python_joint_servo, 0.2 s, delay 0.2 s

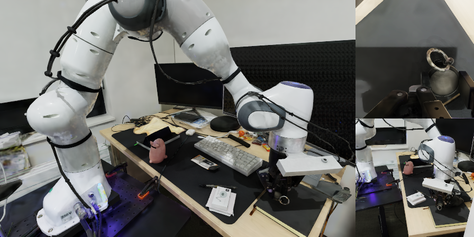R joints -45 31 -14 -112 13 144 -106, 321 -535 56, 1 -1 -100, -60 80 -1, 34. Camera -214 -557 488, 75 56 -35, 59 -81 -4
arm.servo_j([-0.789, 0.545, -0.246, -1.954, 0.234, 2.509, -1.856])
arm.gripper.move(0.034)

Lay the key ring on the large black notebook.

arm.servo_j([-0.799, 0.628, -0.236, -1.890, 0.255, 2.514, -1.849])
arm.gripper.move(0.000)
